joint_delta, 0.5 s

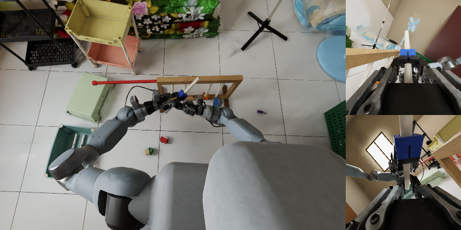R joints -40 70 -29 58 69 6 -68, 385 130 308, 6 96 27, 79 12 -61, 15. L joints 53 -40 17 -80 -76 -16 58, 423 86 349, 38 -91 14, -83 -26 49, 36. Camera 75 114 1201, 28 1 -96, 6 -100 0

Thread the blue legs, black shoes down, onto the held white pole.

R500500500500500500500485 L506503499501500494501515
